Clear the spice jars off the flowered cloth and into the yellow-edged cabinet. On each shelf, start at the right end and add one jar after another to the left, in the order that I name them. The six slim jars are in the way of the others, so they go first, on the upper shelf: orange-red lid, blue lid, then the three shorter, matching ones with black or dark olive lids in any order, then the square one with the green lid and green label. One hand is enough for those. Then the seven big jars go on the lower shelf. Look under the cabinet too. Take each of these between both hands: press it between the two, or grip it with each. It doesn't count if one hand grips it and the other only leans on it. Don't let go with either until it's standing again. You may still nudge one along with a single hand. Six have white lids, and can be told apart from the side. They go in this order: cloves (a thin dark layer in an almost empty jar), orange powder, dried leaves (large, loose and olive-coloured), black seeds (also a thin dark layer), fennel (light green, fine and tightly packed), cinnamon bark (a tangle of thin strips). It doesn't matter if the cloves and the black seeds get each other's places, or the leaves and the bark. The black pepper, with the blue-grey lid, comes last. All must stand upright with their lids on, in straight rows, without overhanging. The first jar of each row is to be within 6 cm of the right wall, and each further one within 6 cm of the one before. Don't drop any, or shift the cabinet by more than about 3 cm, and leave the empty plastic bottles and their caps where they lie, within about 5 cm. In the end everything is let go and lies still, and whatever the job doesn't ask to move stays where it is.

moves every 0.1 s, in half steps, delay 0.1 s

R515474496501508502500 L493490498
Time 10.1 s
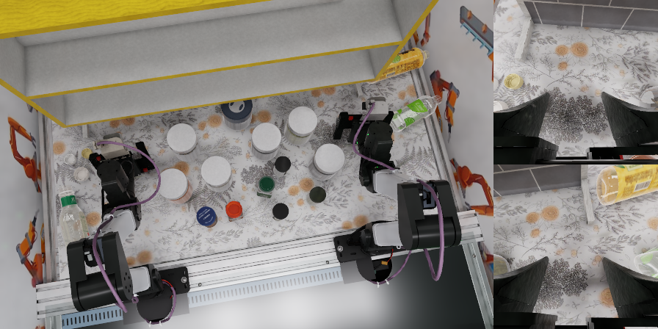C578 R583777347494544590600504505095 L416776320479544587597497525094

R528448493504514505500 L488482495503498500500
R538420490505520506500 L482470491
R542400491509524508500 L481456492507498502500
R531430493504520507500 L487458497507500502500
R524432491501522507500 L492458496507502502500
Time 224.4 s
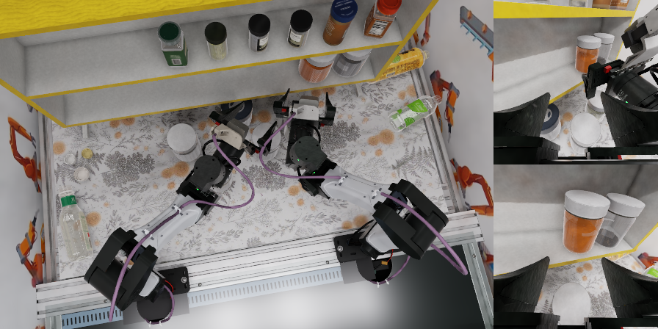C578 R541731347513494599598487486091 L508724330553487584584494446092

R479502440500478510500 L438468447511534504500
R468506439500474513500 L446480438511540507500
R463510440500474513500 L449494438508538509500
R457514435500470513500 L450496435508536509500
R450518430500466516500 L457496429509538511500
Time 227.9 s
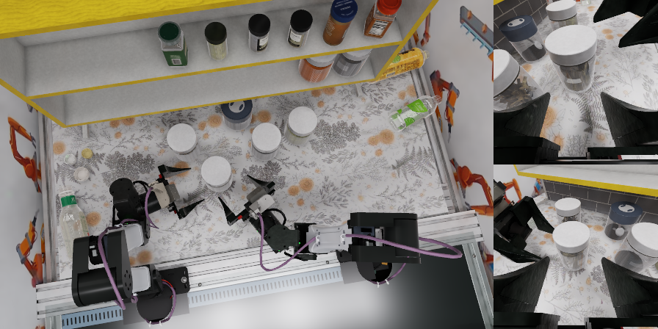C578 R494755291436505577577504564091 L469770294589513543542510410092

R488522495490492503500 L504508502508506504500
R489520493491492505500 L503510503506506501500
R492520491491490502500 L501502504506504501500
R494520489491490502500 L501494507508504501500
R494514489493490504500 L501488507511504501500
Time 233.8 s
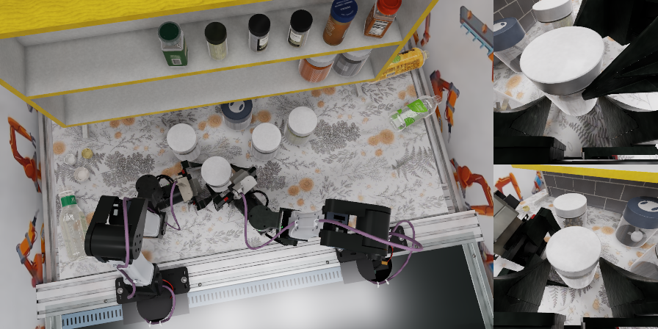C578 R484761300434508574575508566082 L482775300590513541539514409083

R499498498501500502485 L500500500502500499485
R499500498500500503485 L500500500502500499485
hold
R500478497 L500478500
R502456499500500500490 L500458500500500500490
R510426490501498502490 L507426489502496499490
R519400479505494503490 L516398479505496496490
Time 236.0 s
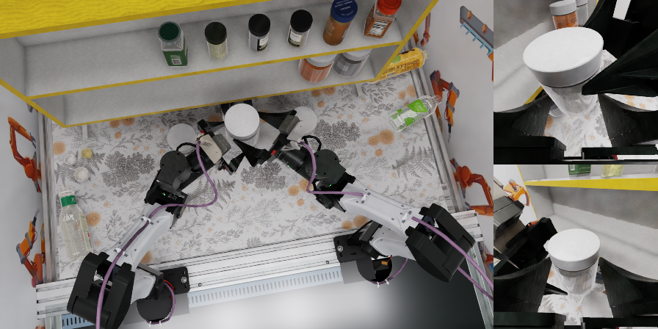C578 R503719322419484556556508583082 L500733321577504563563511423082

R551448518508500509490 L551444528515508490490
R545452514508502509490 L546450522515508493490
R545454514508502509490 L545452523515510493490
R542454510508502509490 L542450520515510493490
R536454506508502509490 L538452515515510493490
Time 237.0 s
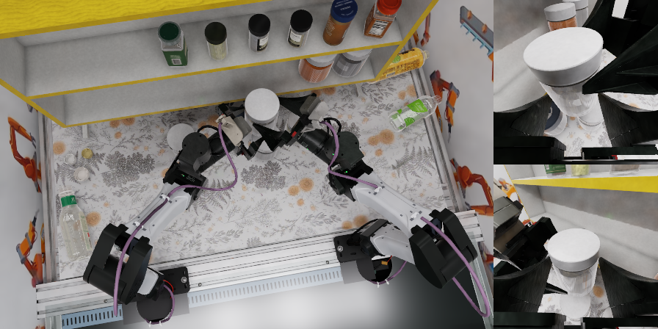C578 R513720331419487557557509582082 L511734330578505562561510422082

R525454495510504510490 L525452505515508493490
R521454493510502510490 L523452502515508493490
R519454492510502510490 L520450502515508493490
R519452492510502510490 L520450502515508493490
R519452492510504510490 L520450502515508493490
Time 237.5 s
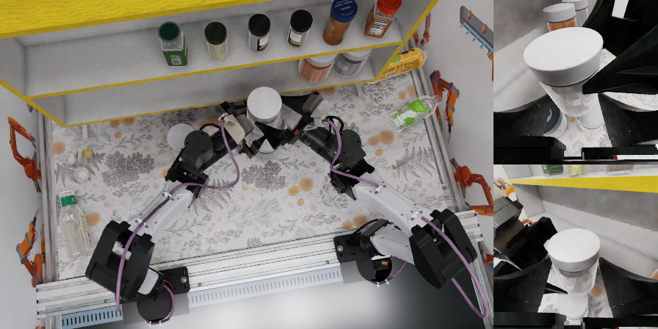C578 R514720332419488558557509582082 L512734330579505562561510421082

R518454493510504510490 L517452502515508493490
R511464494509502508490 L513460503513506494490
R503478495508500506490 L507474502507504496490
R499488496504500505490 L504486502
R497492497 L501490502
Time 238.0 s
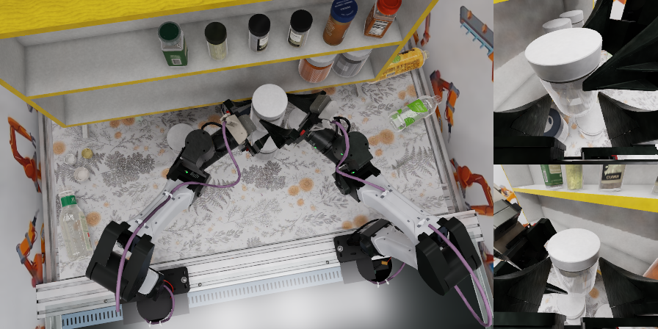C578 R517715331421484559558508581082 L514729330581500559559513420082

R496494495 L501492502
R497496497 L500494500
L500494500
hold
hold
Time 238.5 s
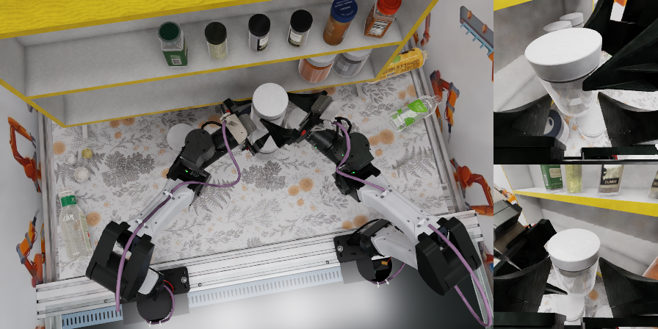C578 R517714331421482559558507581082 L514728331581499559559514420082

hold
hold
R494504521 L497502521
R490508542 L491506543
R485514564 L490514563
R477522573 L485520570
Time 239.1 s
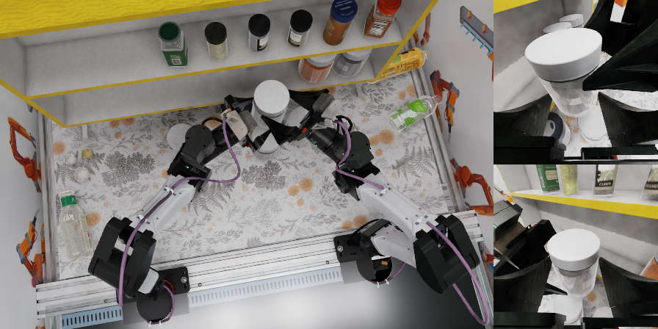C578 R518714334423481560560508579082 L515728334582499557557514419082

R476522574499494498490 L483522571
R478520567502492499490 L483520568
R481514549502492499490 L485512551503494500490
R481508544502492499490 L487508544503494500490
R482506538502492499490 L486504543503494500490
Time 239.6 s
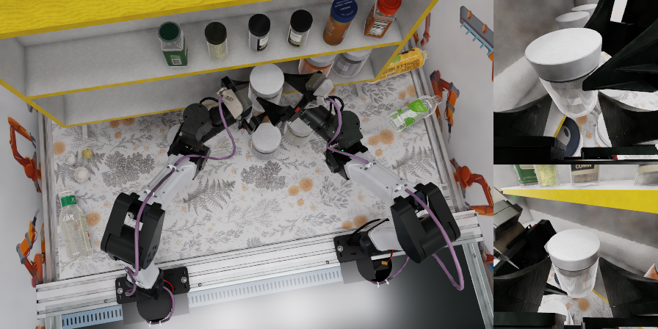C578 R515719347423482561561508579082 L513733346582500557556512418082

R482506541502492499490 L487504544503494500490
R484510537500492497490 L488510539
R486512527499492498490 L489510527
R487516519497494497490 L490516519
R486520514496492495490 L490520516498494504490
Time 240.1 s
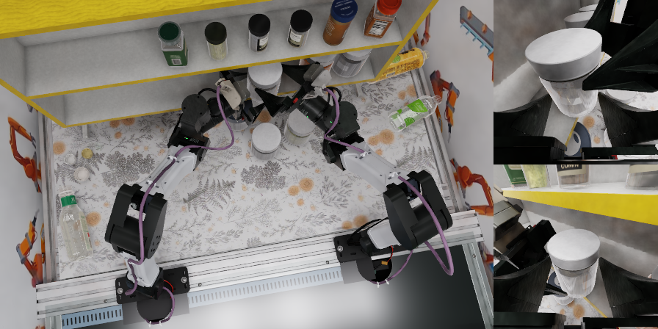C578 R515719352423480561561507579082 L512733351582498557557513419082

R487526513495492494490 L490524516498494504490
R487530516495494494490 L491528515497494505490
R486532514494494492490 L490532513498494507490
R487530513494494492490 L490530513498494507490
R489526512495494494490 L489526512498494507490
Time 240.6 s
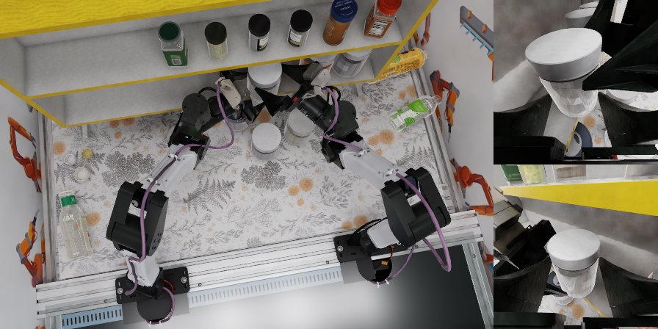C578 R515721353423481561561508579082 L512734352582499557557513418082

R489524512495494494490 L490522510498494507490
R489524512496494493490 L490522510498494507490
R489524512496494493490 L490522510499494506490
R489524512496494493490 L490522510499494506490
R491522508496494493490 L492520509499494506490
R493518504495494494490 L497518505499496506490
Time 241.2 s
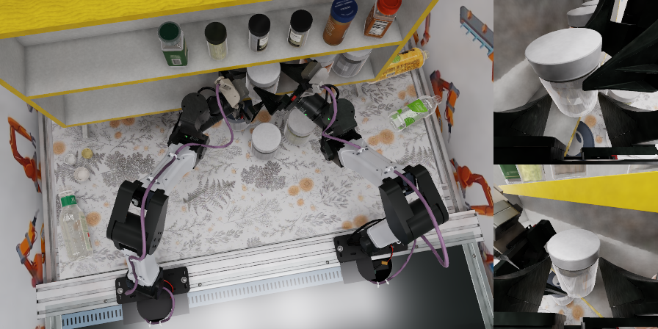C578 R514721354422481560560508580082 L511735353582499558557513419082

R496520501495496494490 L498518501497498505490
R497518500495498494490 L498518501
R499518498495498497490 L500518500
R500518500495500497490 L500518500
R500518500495500497490 L502518499
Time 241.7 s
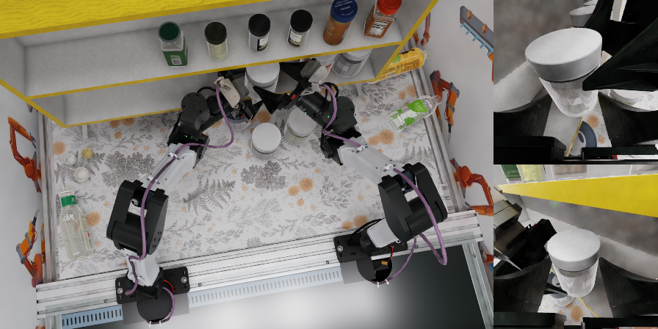C578 R513721354421481559559507581082 L510735354581499559558515420082

R499518498495500497490 L502518499
R500518500495500497490 L500518497
R500518500495500497490 L500518497
R500518500495500497490 L499518498
R500518500495500497490 L499518498
R499516498495500497490 L500518497
R500518500495500497490 L500516497
R500516500495500497490 L499516498
R499516498495500497490 L499516498
R500516500495500497490 L499514498
R500514500 L499514498
R500512500 L499514498
R500512500 L500514500
R500512500 L499514498
R500506500498500501490 L499498498499500498490
R499500498500500503490 L499484498500500497490
R500496500500500503514 L500486497500500497508
R500496500500500503511 L500488497
R520494484500500503508 L500488497
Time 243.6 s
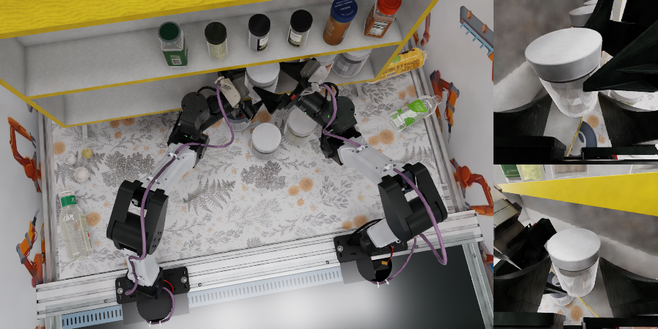C578 R513723354421484558558508581088 L510735354581499559558515420082

R544470469509504508500 L500488497
R565464450509504508500 L500486497
R573452435512502508500 L499486498
R569438433516500510500 L499486498
R566426433519500513500 L503486500498488494500
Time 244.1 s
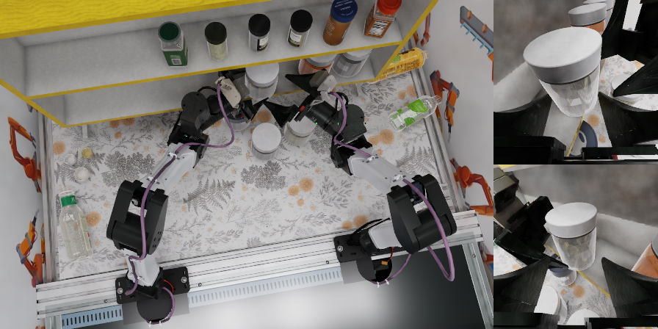C578 R521729347420491559558511581091 L510735354581500558558515420083

R571416439521502516500 L507486502498476494500
R570410440523504515500 L510486502499470496500
R549414459521504516500 L516490510502460496500
R528424477520504515500 L516492516502452496500
R514438491517504514500 L517494524503450497500
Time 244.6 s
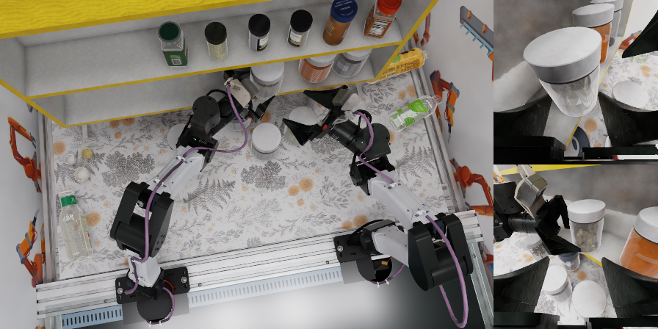C578 R532726336419490557556510582091 L514735355573500568567513427083

R515444496517506514500 L517496530505456496500
R514440499517508514500 L513496538505462496500
R516438500520508515500 L507498541505468496500
R514436501520508515500 L495498532503474497500
R511442501520508512500 L492498528503480497500
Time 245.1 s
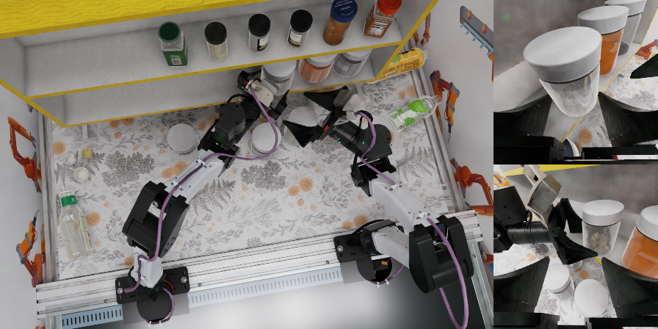C578 R532725335418490556555512582091 L521735358559500581580513442083

R508452501518506509500 L493500526503484497500
R505466503514506507500 L497502528504486499500
R504478505509504505500 L499502527504486499500
R503488503505504503500 L502504524504488499500
R501496502 L501504523503490500500
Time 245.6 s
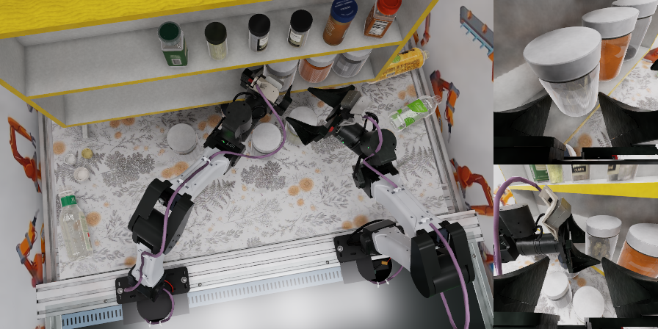C578 R533719335420482558557508582091 L523735361554500584583513446083

L497504518503492500500
R498504501 L495504512503492500500
R497504500 L493504511503492500500
R497504500 L493504511503494500500
R499504498 L493504511503494500500
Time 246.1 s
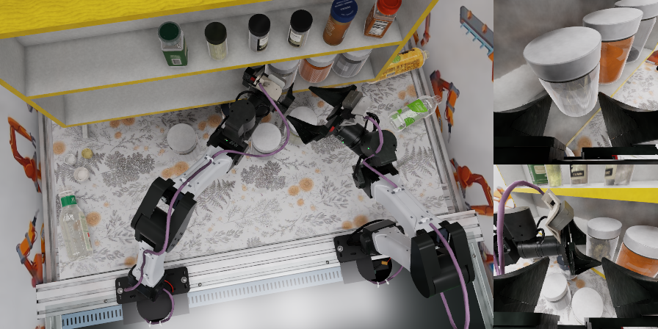C578 R534718336421481558558508581091 L524735362553499585584513448083

R500504500 L493504511
R500504500 L492504509
R500504500 L492504506
R500504500 L492504506
R500504500 L491504505
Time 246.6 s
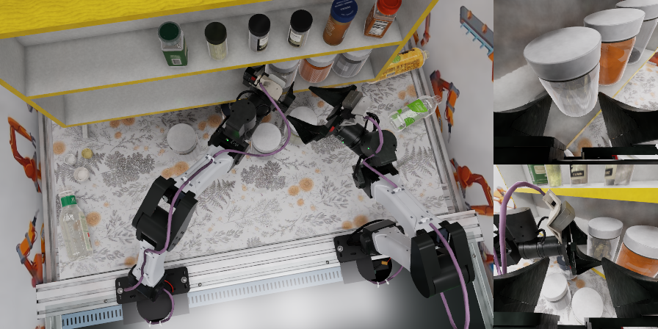C578 R534718336421481558558508581091 L524735362552498585585513449083

L491504505
L493504504
L494504502
L496504501
L496504501
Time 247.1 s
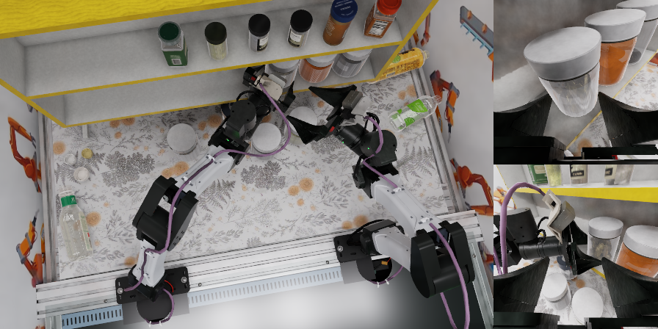C578 R534718336421481558558508581091 L524735363551498586585513449083

L497504500
L497504500
L499504498
L499504498
L499504498
L500504500
L500504500
L499504498
L499504498
L500504500
L500498497500500500514
L500492497500500500512
L490486475499502498508
L482470453502504496500
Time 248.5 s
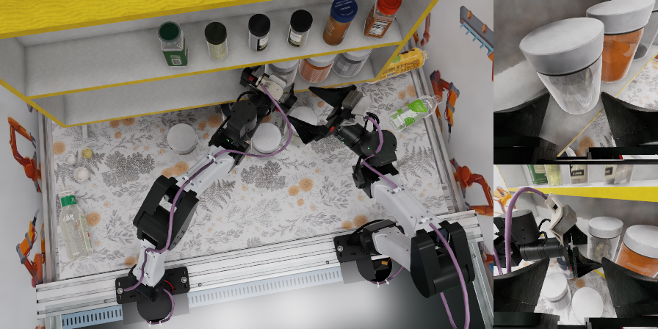C578 R534718336421481558558508581091 L523737363550500587586515451094

R499496496 L467468431502504496500
R499490493501498502500 L458464421500506497500
R502464477504498505500 L449458425505506496500
R505438459508496509500 L444442432511508494500
R505436459509496511500 L462422451514508489500
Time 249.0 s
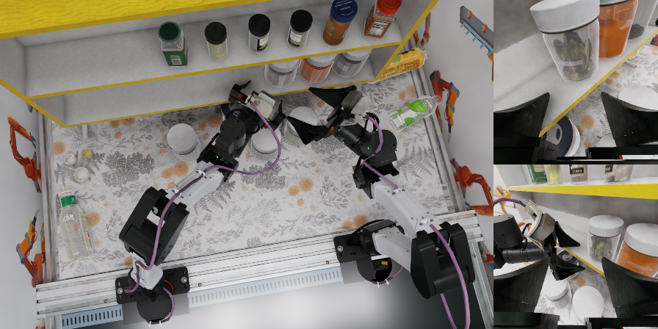C578 R534717335421481559558508581091 L514742351549505587586518451094

R504430455507496515500 L465420467517510486500
R502436455501494514500 L470416476520512486500
R501428448503494516500 L467414473523514487500
R500416443505496519500 L466410471524518485500
R498410444505496522500 L469408469527520486500
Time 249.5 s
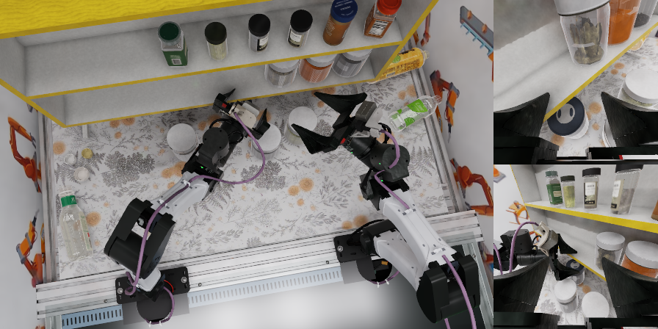C578 R535705325421472554555507583091 L504742347548505588586520452094

R499408449506500523500 L472404463530522486500
R503422466504502520500 L486404467530522486500
R491438474507508525500 L498398444534534485500
R481454477510514528500 L506394420539544484500
R482464484510514525500 L512394420537544482500
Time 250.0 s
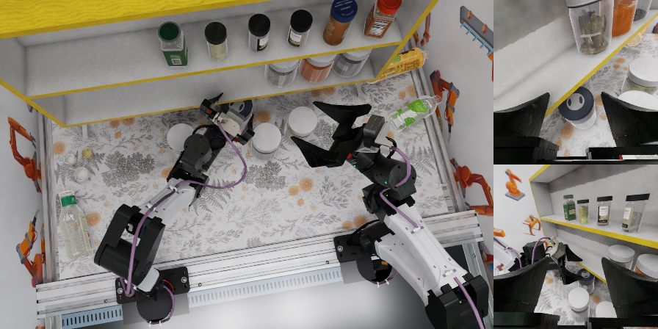C578 R532695316422463550551510586091 L497742342553502585582523448094

R493492498509524521500 L527392413537550482500
R499514511510534515500 L539390406538556480500
R497516513507530512500 L537390416536550481500
R499530514505532506500 L534392412533550481500
R506532516504534505500 L532400409530550480500
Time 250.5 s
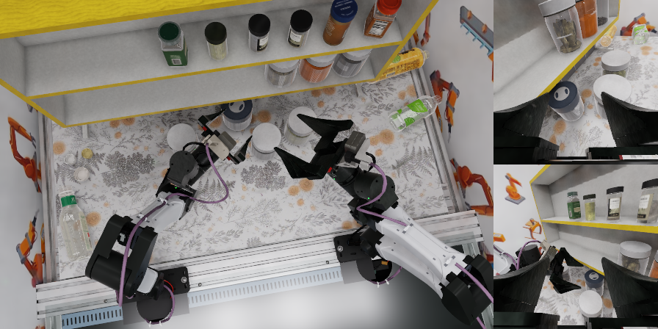C578 R525701312427459555555513582091 L498742330570497571570525433094

R503542510504534502500 L529414403526550481500
R505552512500532497500 L524432410521546485500
R509554514498532494500 L521446421517542486500
R509554514495530494500 L516458428514540489500
R510534512497526497500 L513450440514534489500
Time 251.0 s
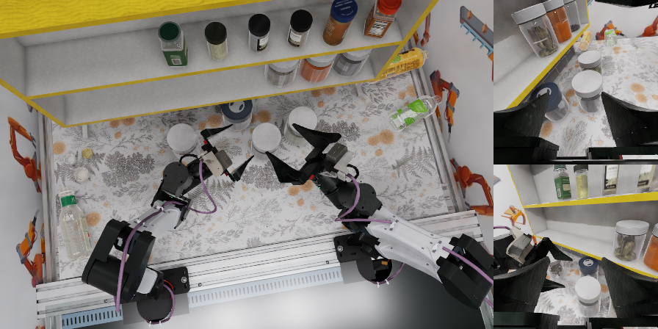C578 R522717312432468566566511574091 L501744318582495557556524421094

R513540513496522495500 L513468456511530491500
R515546511492520494500 L513486469508526494500
R509562508490516490500 L514508476503524495500
R507542505492512494500 L512502477503522495500
R508544506492510494500 L513506484503520495500
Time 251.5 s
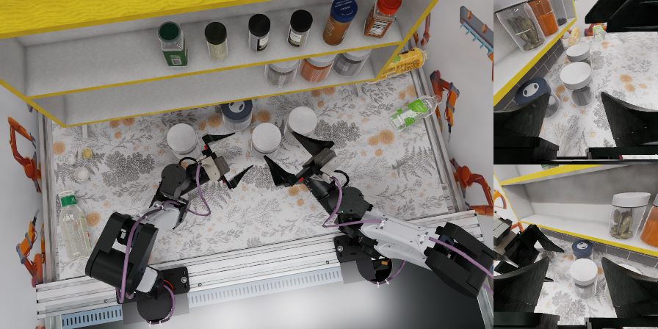C578 R523731313436481574574510567091 L501752314587499549548520415094

R508548506491510492500 L512506493506518495500
R507556505490508490500 L513510497506518495500
R505562503487506490500 L515512503506518495500
R505552503488506495500 L518498509509516492500
R503546503489506496500 L520490515512516493500
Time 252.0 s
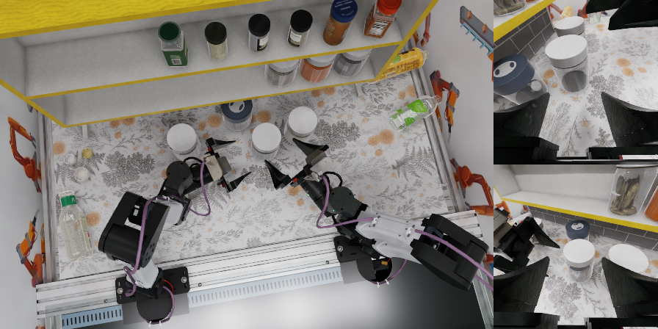C578 R524745313437495577577507564091 L501767313588508546545513412094

R503528503493506501500 L518470516516516492500
R501516502494504505500 L518462516518514490500
R500508503495504507500 L518460516518514490500
R500506503495504507500 L519464513517514489500
R498506504497504505500 L517462512517514489500
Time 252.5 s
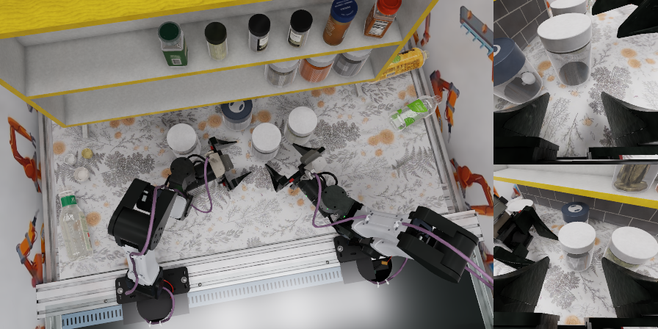C578 R525755313437505578578506562091 L501774315588512545544510411094

R501504504498504507500 L517458512517514489500
R501506504499504506500 L519454513517514489500
R501502504498504507500 L519452513517514489500
R499498506499504508500 L517456512517514489500
R499492506499504508500 L516454510517514489500
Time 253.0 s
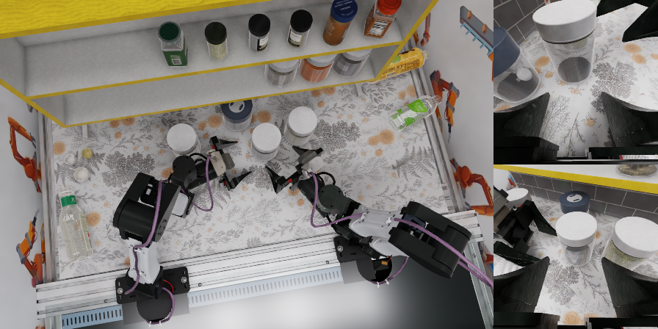C578 R525759312438510578578505562091 L501778316589513545544509411094

R499490506502504509500 L518450509517514489500
R498486504502504509500 L516450507515512490500
R498486504502504509500 L515450506515512490500
R499484506502504509500 L515450506515512490500
R499484506502504509500 L515450506515512490500
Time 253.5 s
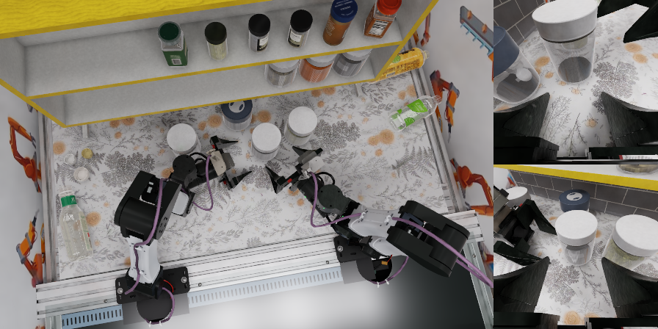C578 R525760312438511578578506562091 L502778317589512544543510410094

R499486506502504509500 L514452504514510491500
R499488506502502506500 L510460502511508491500
R498492504 L507470499508506494500
R500496503 L503476500505504496500
L501484502
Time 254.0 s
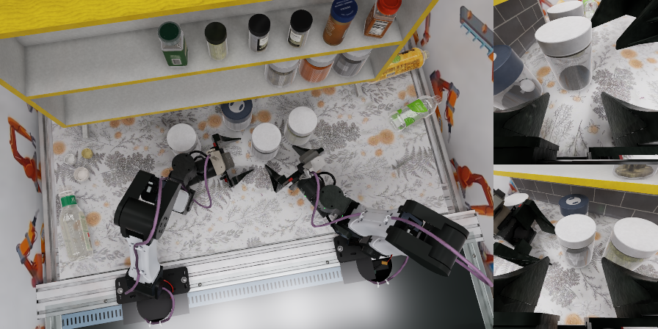C578 R525758313438508578579508561091 L503774317591507540539514409094

L500488503
L500490503
L500496503
hold
L500504500
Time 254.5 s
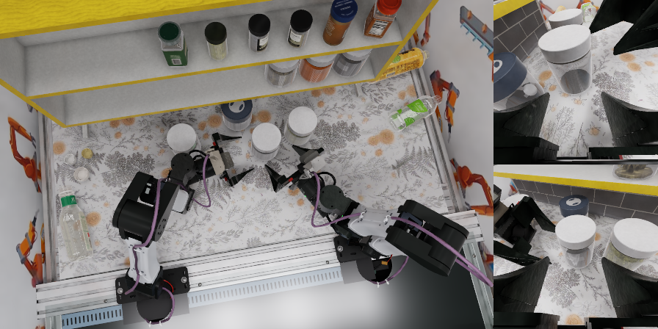C578 R525758313438507578579508561091 L504772318592505539538515409094

L500506500
L500506500
L500506500
L500504500
hold
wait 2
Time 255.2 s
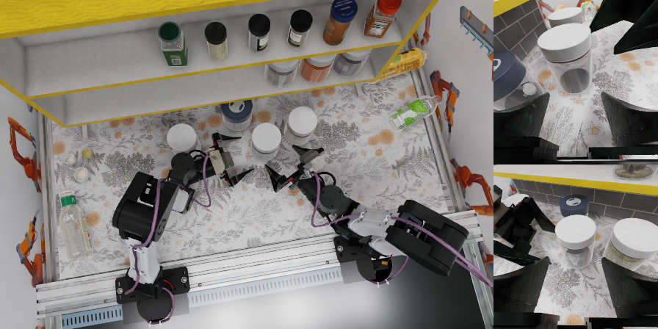C578 R525758313439507579579508561091 L504772317592506539538514409094

hold
R487506513 L515506509
R478512526 L531510516
R476504525 L527512517
R471488524505498506500 L532528510
